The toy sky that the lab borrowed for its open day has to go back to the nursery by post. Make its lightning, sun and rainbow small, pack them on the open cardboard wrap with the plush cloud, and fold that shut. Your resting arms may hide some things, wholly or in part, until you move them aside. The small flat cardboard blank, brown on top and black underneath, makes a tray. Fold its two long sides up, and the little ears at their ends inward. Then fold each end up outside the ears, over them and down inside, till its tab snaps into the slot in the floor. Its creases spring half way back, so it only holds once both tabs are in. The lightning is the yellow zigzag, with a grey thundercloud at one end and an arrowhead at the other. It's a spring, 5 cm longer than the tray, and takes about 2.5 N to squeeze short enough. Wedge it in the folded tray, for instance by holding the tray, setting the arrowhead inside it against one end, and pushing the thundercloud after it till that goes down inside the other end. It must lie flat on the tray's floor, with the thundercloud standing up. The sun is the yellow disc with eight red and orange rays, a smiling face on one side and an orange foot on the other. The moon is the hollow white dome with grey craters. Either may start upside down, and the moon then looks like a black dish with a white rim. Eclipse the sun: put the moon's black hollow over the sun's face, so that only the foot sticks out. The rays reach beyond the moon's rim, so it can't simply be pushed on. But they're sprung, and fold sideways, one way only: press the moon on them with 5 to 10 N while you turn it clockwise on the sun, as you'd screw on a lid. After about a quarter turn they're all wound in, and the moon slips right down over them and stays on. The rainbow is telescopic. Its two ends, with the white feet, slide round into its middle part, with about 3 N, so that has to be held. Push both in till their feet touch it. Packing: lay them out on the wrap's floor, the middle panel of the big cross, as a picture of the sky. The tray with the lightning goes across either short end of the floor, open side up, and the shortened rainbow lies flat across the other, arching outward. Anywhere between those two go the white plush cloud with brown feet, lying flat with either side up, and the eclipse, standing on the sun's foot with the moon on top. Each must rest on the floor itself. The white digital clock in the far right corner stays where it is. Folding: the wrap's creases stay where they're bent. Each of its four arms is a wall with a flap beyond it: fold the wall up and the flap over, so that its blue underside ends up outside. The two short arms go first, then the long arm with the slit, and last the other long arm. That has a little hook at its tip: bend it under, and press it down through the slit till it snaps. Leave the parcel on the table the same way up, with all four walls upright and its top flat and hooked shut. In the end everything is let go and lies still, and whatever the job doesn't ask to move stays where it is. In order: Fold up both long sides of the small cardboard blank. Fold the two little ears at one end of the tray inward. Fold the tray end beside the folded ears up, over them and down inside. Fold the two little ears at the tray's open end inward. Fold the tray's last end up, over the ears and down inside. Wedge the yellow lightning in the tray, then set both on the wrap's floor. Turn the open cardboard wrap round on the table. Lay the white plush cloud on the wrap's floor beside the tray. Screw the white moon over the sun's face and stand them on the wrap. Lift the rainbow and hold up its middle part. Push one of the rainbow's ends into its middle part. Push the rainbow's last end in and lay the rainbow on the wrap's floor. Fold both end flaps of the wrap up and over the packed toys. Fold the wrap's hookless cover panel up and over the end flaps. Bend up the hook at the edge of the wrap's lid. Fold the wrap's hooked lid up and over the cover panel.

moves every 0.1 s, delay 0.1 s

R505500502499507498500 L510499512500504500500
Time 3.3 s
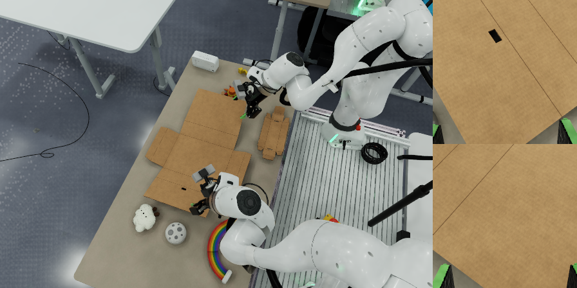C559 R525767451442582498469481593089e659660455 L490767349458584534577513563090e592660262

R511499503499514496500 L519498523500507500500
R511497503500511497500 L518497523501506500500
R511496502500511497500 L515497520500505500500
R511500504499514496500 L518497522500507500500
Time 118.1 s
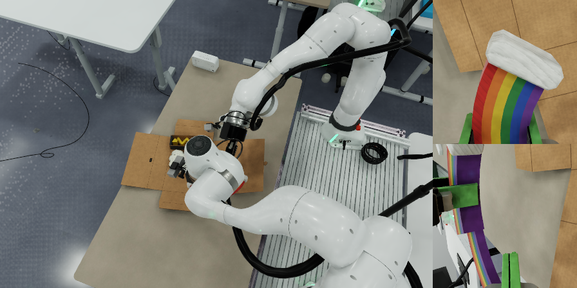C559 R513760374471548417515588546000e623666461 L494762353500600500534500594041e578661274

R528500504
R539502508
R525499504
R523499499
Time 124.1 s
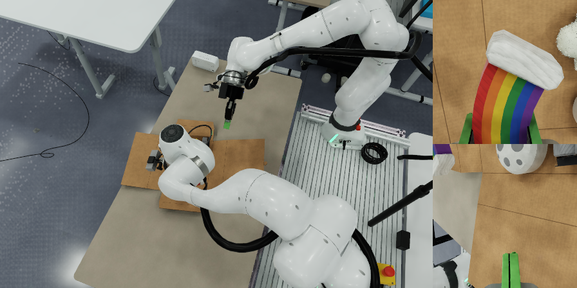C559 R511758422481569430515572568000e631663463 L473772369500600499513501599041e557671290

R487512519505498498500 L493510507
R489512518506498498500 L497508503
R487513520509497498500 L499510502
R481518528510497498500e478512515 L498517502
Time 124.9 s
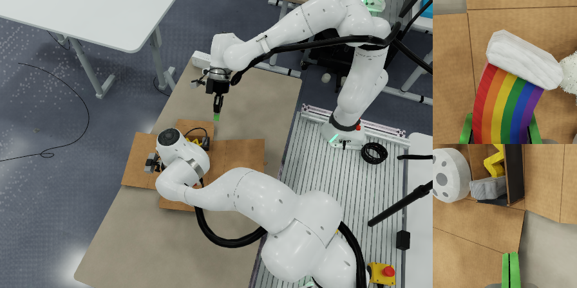C559 R501769441489583445512556582000e617670475 L470782371500600499511501599041e552675294

R488515519505498498500 L500514501
R489513518506498498500 L501507501
R487513522509497498500 L501503500
R481518528510497497500 L501508499
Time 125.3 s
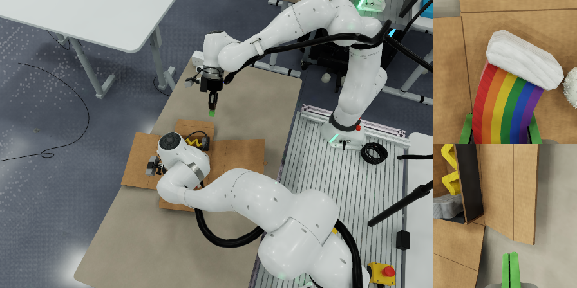C559 R496774450493588454510547588000e611675479 L470787371500600499511501599041e551676295

R487515518506498498500 L501507500
R495505506 L501507501
R500498499 L501507501
L500506500
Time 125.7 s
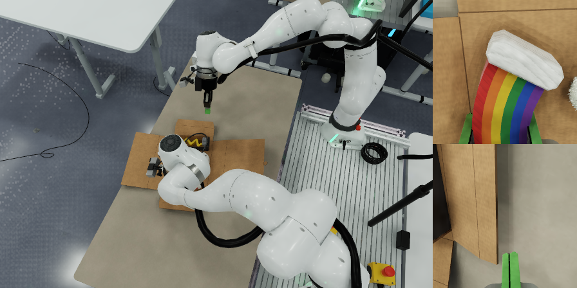C559 R493777455496591458509542590000e607678481 L470791371500600499511501599041e550677296

R500504501 L500503500
R499503501 L500500500500499500514
R499502500 L501499500500499500512
R499502500 L501500500500500500512
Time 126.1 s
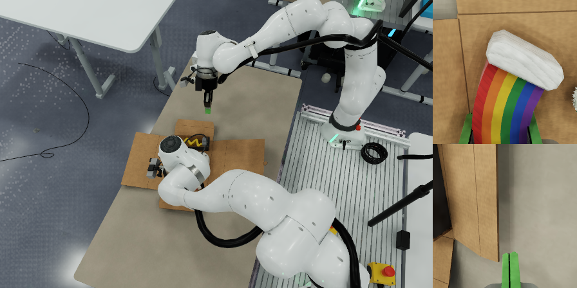C559 R493778455496591458509542590000e607678480 L470791371500600499511501599047e550677296

R499502500 L501500500500500500506
R499502500 L501485500
R499502500 L501470500
R499502500 L503471499
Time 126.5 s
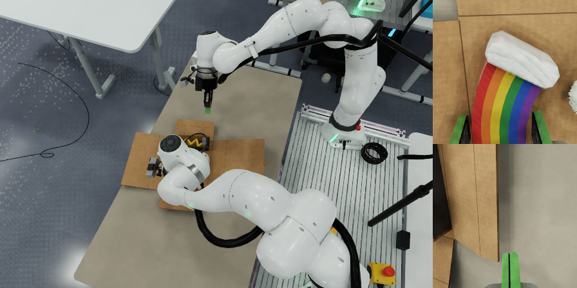C559 R493778455496591458509542590000e607678480 L469785372499600500511500599053e551676295

R499502500 L506479491502500499494
R499502500 L507485485505500498494
L509487473509500498480
L512493467511500499484
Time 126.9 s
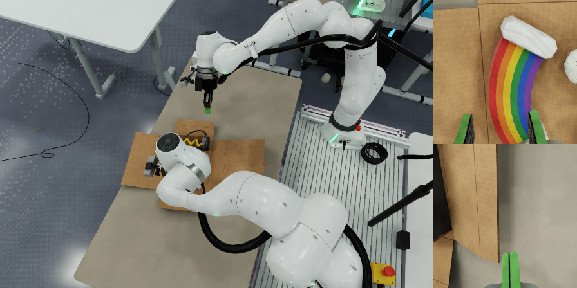C559 R493778455496591458509542590000e607678480 L471776366501600506511494599044e557671289

L514504466513499499488
L509504482508499499500
L508499482507500499485
L510499478509501499485
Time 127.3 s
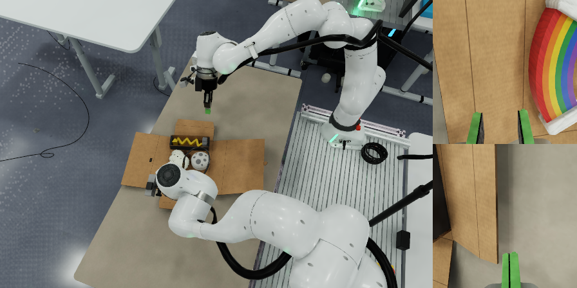C559 R493778455496591458509542590000e607678480 L474777356502598519510481598028e565665280

L512501467512500499488
L509500476508499500500
L508500489506500499484
L506501490505500499484
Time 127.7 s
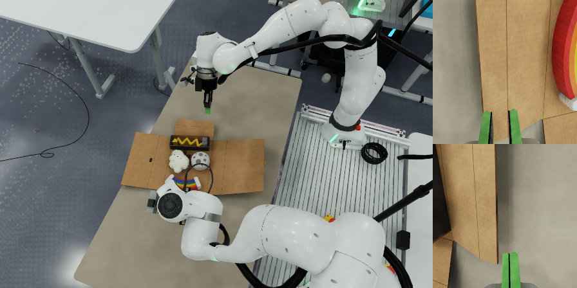C559 R493778455496591458509542590000e607678480 L477777345503595531510469595016e570663275

L506501483506500499485
L506498486505500500493
L506499492504500499500
L504501494
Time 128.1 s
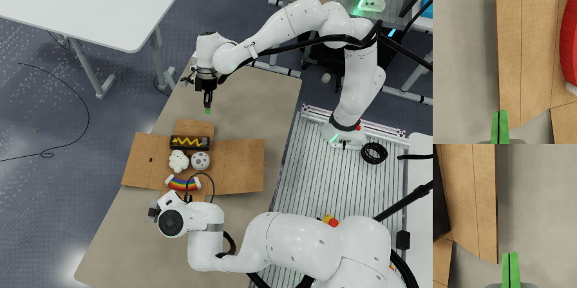C559 R493778455496591458509542590000e607678480 L479777340503593537509463592000e573662273

L503500493502500499500
L504499494503500500500
L505500493503500500500
L505500493503500500500
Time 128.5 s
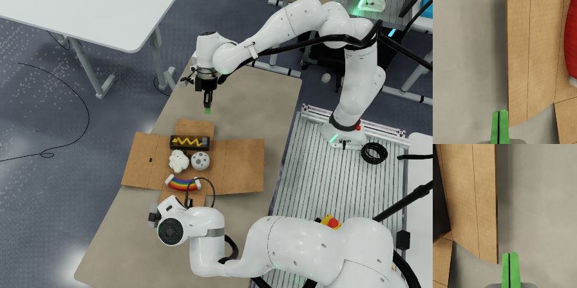C559 R493778455496591458509542590000e607678480 L480777337504592540509460591000e574661271

L502500497
hold
L502500501
L502500501
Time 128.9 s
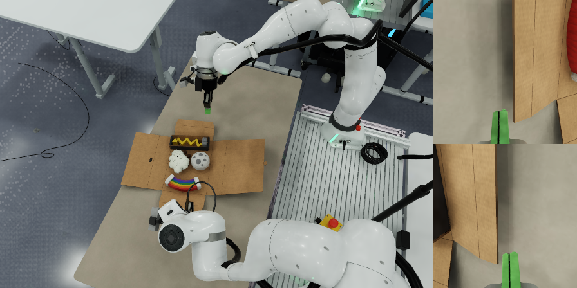C559 R493778455496591458509542590000e607678480 L480777336504591541510459590000e574661271

L502500501
L502500501
L502500501
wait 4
R499511500 L499511501
R498522499 L498523502500501500500
R496529497 L497530503
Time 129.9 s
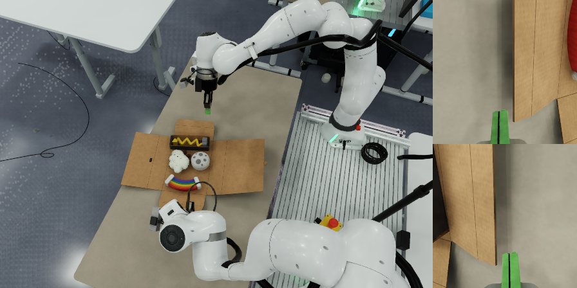C559 R493782455496591458509542590000e606680481 L481781336504591541510458590000e573662272

R497526496 L497527505
R498514491 L498514510
R498506487 L500508515
R498496483 L500498519
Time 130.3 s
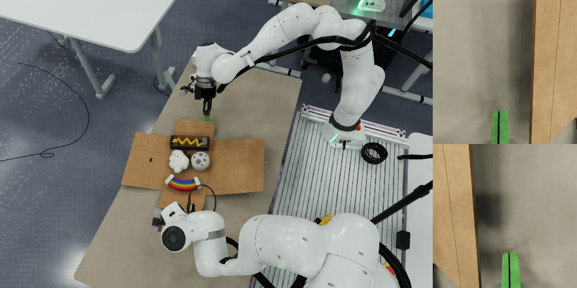C559 R492790451496591458509542590000e603682481 L481789340504591542510458590000e568663275

R498491482 L500492519
R499483484 L500483516
R499478485 L502479515
R500478485 L502479515
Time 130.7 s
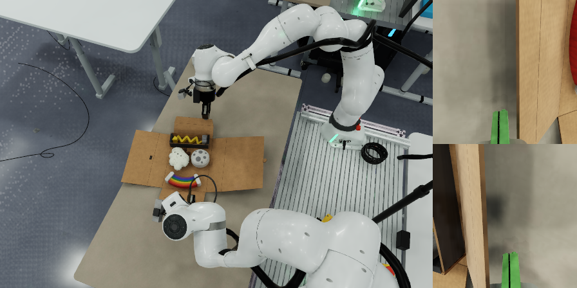C559 R491784444496591459509542591000e603681478 L481783347504591542510458590000e569663276

R499480484 L502482516
R499484481 L502485518
R499484479 L502486519
R499486478 L502488520499501499500
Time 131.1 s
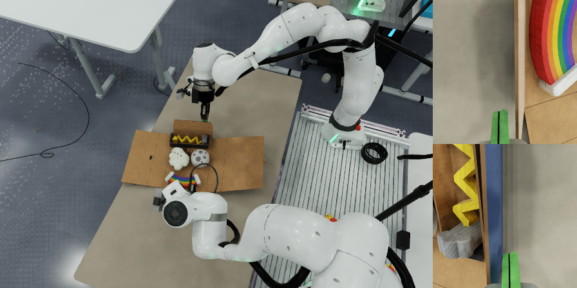C559 R490777437496591459509542590000e604679475 L482776354504591542510458590000e571663276

R499488478 L502490521
R498493477505500499500 L501495523494500500500
R498497477509500499500 L501499523490500501500
R498501478515500498500 L500504520485500502500
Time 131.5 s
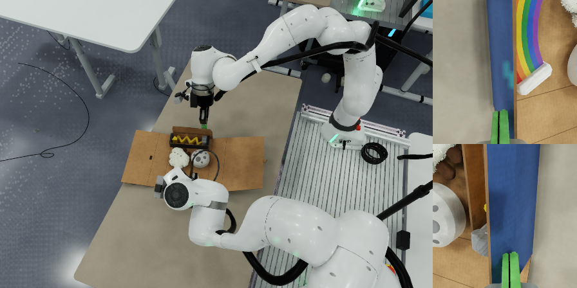C559 R489774428497594465509535593000e603679471 L484773363504594535511465593000e569663279

R499505483517500498500 L499506514482500502500
R499510488519500498500 L499510511480500502500
R498514489518500498500 L499513511481500502500
R501506500510500499500 L495498500489500501500
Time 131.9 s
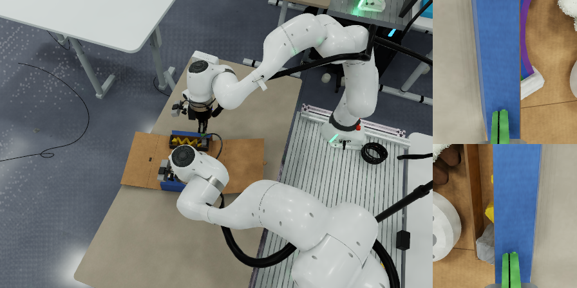C559 R489777423499600491509509599000e601680463 L484776368502600509512491599000e566665283

R503496509 L490480488497500501500
R504496516 L477478482505500501514
R504500509 L470489488508500500508
R504505499 L471503497508500500500
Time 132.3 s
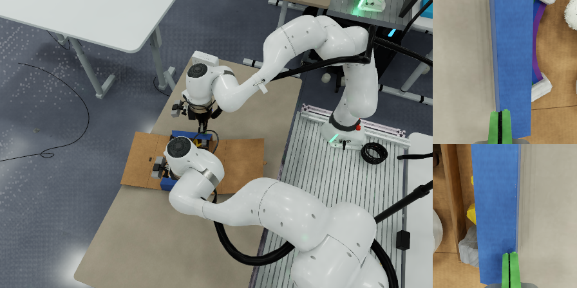C559 R490777427500600493510507599000e600680462 L476769363500599512511488599012e564666283

R502505500 L469502499508501500506
R501504502 L468497500509501501509
R501507500 L463499497509500501506
R501507500 L476503499506500500500
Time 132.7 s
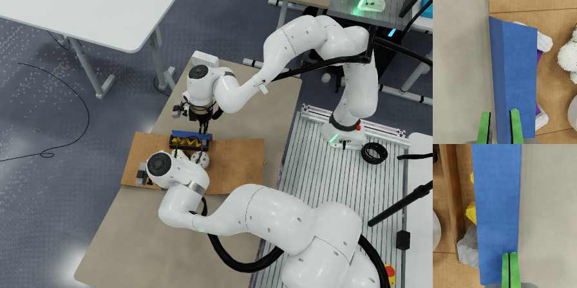C559 R490778427500600493510507599000e601680462 L462769362499597524512476596017e558668284

R501507500 L478502501506500500510
R501507500 L472499500508500501510
R501507500 L461500496510500501507
R501507500 L475503498506501500500
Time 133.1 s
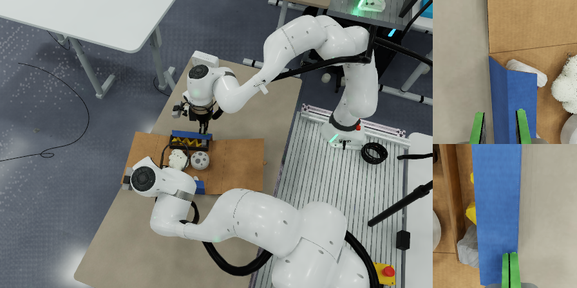C559 R490778427500600493510507599000e601680462 L451769361498594535511466593027e552671284

R501507500 L478501502506501501509
R501507500 L473498502508501501509
R501507500 L461501496510500501506
R501507500 L476504497506500500500
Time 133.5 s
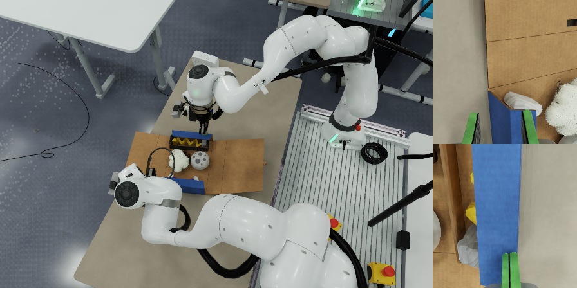C559 R490778427500600493510507599000e601680462 L439770360497589545512456589037e546675284

R501507500 L480502505507500500509
R501507500 L474501507509500501509
R501507500 L465506501510500501505
R501507500 L468513504509498498500
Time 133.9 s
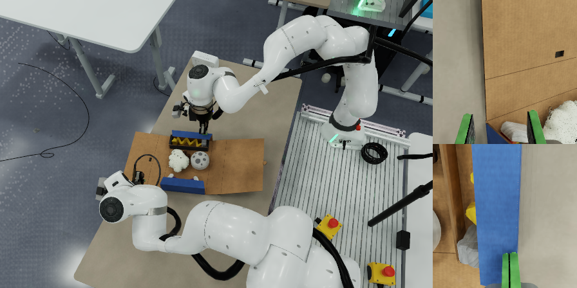C559 R490778427500600493510507599000e601680462 L429771361496584554512446583046e537682284

R501507500 L472510513508495496500
R501507500 L470511512508494497500
R501507500 L477510507506496498500
R501507500 L483509506505496498500
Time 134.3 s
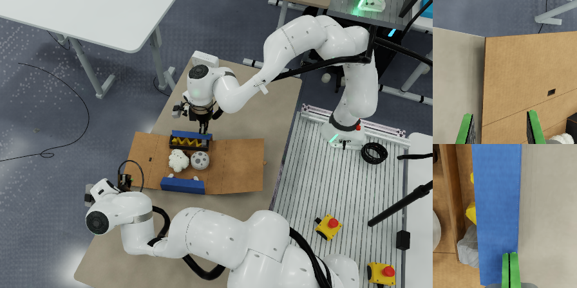C559 R490778427500600493510507599000e601680462 L418776365496577563503437578045e528691284

R501507500 L486507508504496498500
R501507500 L486509509504497498500
R501507500 L487509506503497499500
R501507500 L490505504503498499500
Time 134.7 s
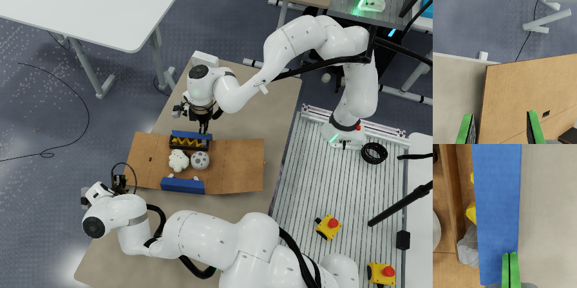C559 R490778427500600493510507599000e601680462 L413779369495574567497433574045e524697285

R501507500 L493503503
R501507500 L493505503502499499500
R501507500 L493505503502498499500
R501507500 L493504503
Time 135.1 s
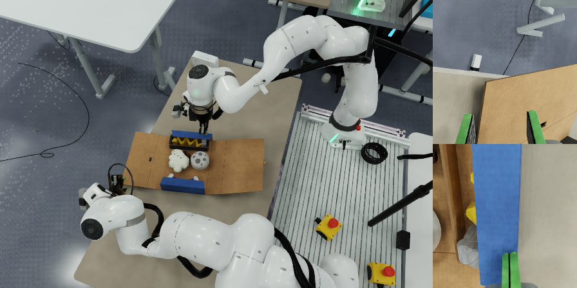C559 R490778427500600493510507599000e601680462 L411781370494572569495431572045e522700285

R501507500 L494504502501498499500
R501507500 L496503502
R501507500 L498503500
R501507500 L498500500
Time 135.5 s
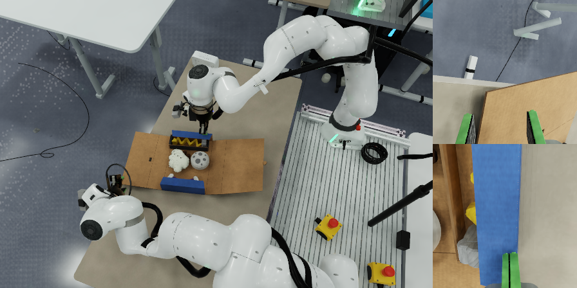C559 R490778427500600493510507599000e601680462 L409782371494572569493430571045e521702285

R501507500
R501507500
R501507500
R501507500
R501507500
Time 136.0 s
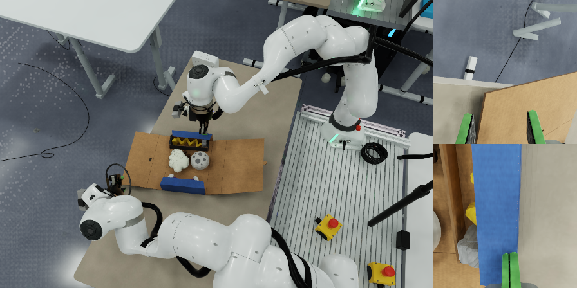C559 R490778427500600493510507599000e601680462 L409781371493572570493430571045e520703286

R501507500
R501507500
R501507500
R501507500 L499508504
R501507500 L499516509
R501507500 L498518514501500501500
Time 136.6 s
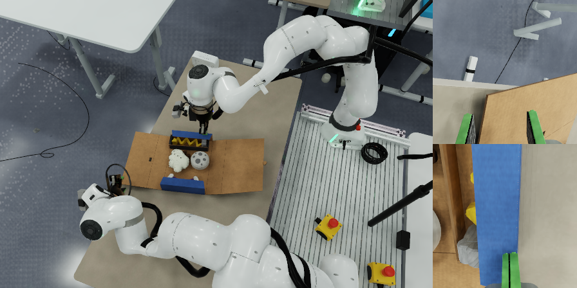C559 R490778427500600493510507599000e601680462 L409785372494572569493430571045e520704286

R501507500 L497513515
R501507500 L498504515
R501507500 L499501515
R501507500 L502493510502502506500
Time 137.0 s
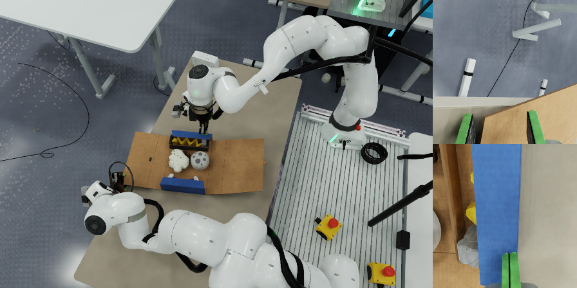C559 R490778427500600493510507599000e601680462 L409788379493571570494429571045e519707288

R501507500 L503485504504505512500
R501507500 L508479500506506515500
R501507500 L509478499506506514500
R501507500 L510481499506506514500
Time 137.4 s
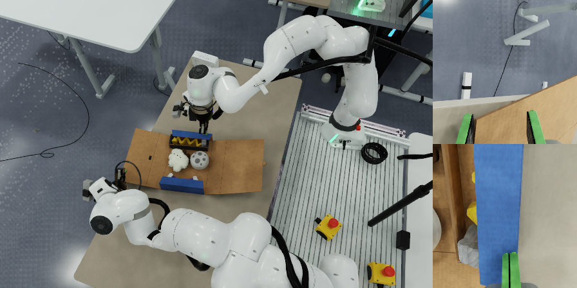C559 R490778427500600493510507599000e601680462 L410781379486564575514426566045e521702286

R501507500 L511481500505506514500
R501507500 L512480499505506514500
R501507500 L513480499504506515500
R501507500 L507489484503504508500
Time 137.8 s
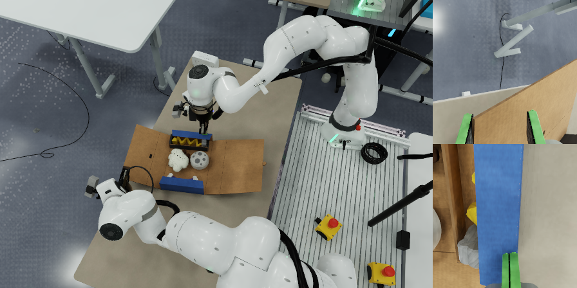C559 R490778427500600493510507599000e601680462 L414773379481556581536427558045e524695281

R501507500 L500499470
R501507500 L498502475
R501507500 L500507482502500501500
R501507500 L500512486503500503500
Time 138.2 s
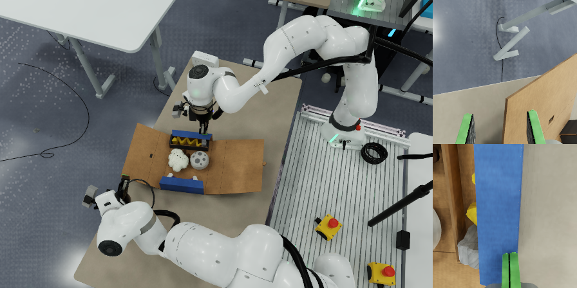C559 R490778427500600493510507599000e601680462 L414773370481554582538427557045e524693275

R501507500 L498523482506500504500
R501507500 L497528485508501505500
R501507500 L499518497501512523460
R501507500 L500504502492521541460
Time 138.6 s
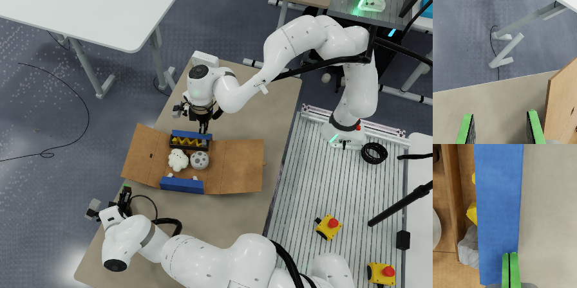C559 R490778427500600493510507599000e601680462 L413784363480546586555432549041e521696270

R501507500 L499492502490523546460
R501507500 L502499500489523545469
R501507500 L503505509493516530478
R501507500 L502503522497508516487
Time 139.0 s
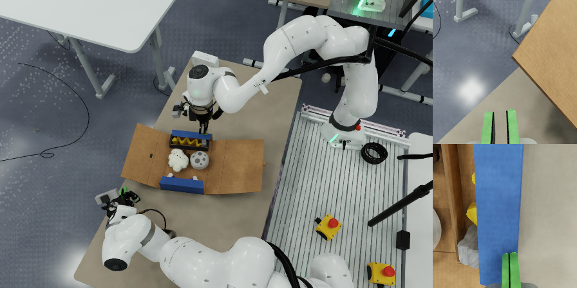C559 R490778427500600493510507599000e601680462 L413782365479545587594485530003e520698270

R501507500 L501502530497506512500
R501507500 L501503528497505512500
R501507500 L507489513498503507500
R501507500 L513476501
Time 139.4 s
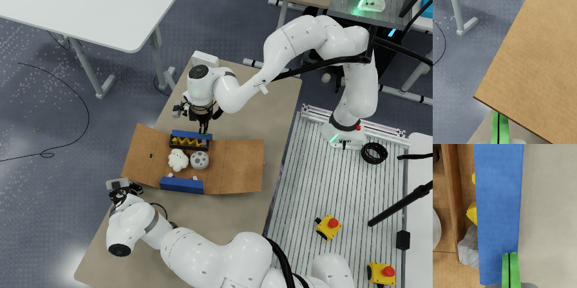C559 R490778427500600493510507599000e601680462 L414782376479545587597500523000e521698273

R501507500 L520468494
R501507500 L525471497
R501507500 L527478498
R501507500 L527479497
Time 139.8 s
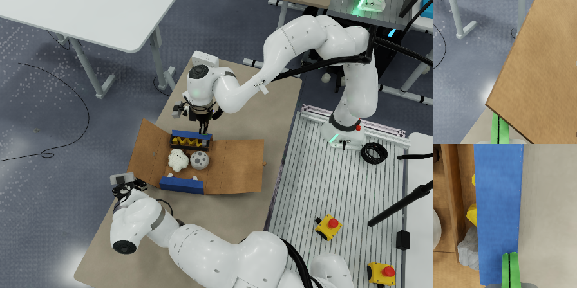C559 R490778427500600493510507599000e601680462 L422769374479545587597500523000e528688271

R501507500 L530481496
R501507500 L532483497
R501507500 L534488497
R501507500 L535490496
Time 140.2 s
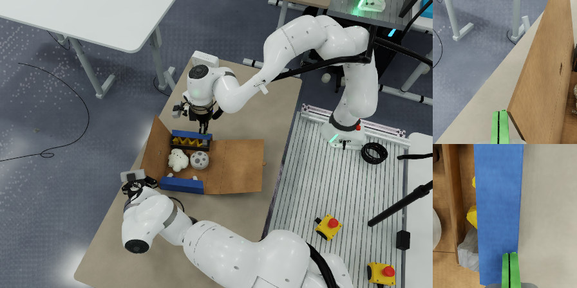C559 R490778427500600493510507599000e601680462 L434762373479545587597500523000e538678270

R501507500 L535493495
R501507500 L534495495
R501507500 L533498496
R501507500 L532501497
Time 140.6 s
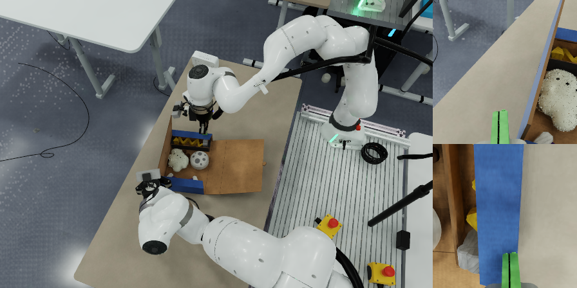C559 R490778427500600493510507599000e601680462 L448759371479545587597500523000e548671270

R501507500 L531506496
R501507500 L530509496
R501507500 L528514495
R501507500 L527517496
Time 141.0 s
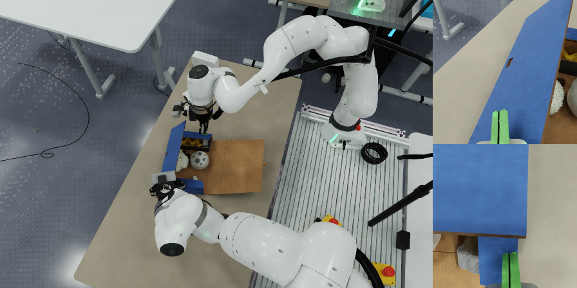C559 R490778427500600493510507599000e601680462 L459762370479545587597500523000e555667271

R501507500 L523522496
R501507500 L521524497
R501507500 L514520497
R501507500 L509517498
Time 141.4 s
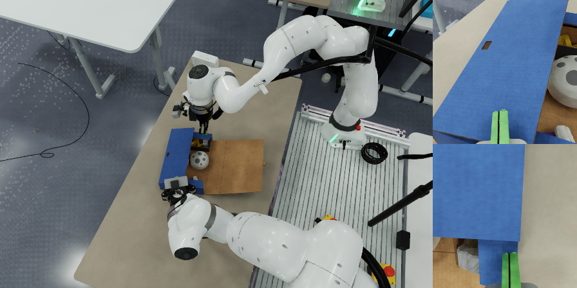C559 R490778427500600493510507599000e601680462 L467770369479545587597500523000e557666272

R501507500 L505515499
R501507500 L506517499
R502492503 L504512499
R503477506 L502505498
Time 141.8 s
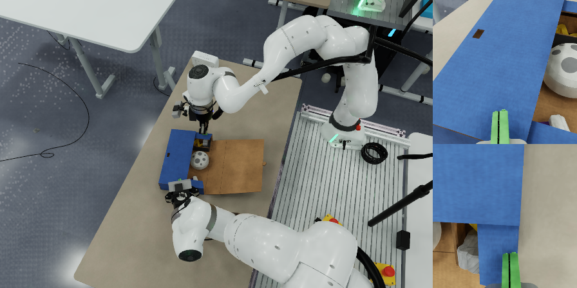C559 R490777427500600493510507599000e602679462 L469775369479544587597500523000e555667271

R504473506 L501502498
R514473498 L501502498
R522480492 L501503498
R521483493 L501503498
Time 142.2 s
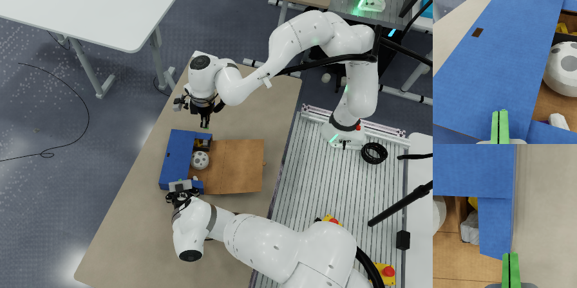C559 R494767427500600493510507599000e607675461 L469775369479544587597500523000e555667271

R524484493 L501502498
R528490489 L501502498
R533489486 L501502498
R522490491 L502502499
